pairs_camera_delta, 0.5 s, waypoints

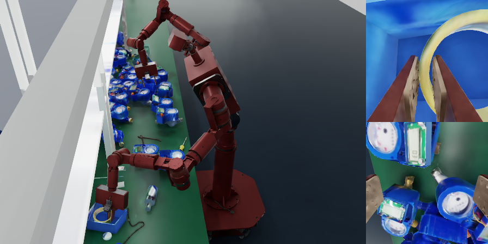R -223 -257 2293, 16 80 57, -98 19 1, 74. L -329 435 1566, -10 95 30, -95 -19 27, 9. Base. Head 0 65. Camera 1301, 0 -83 -56

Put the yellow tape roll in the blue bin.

R: position x=+0 y=+0 z=+0 | L: position x=+1 y=+18 z=+15 rotation rx=-0.1 ry=+0.4 rz=+0.1 grip=+19 | head pan=+0.1 tilt=+0.0
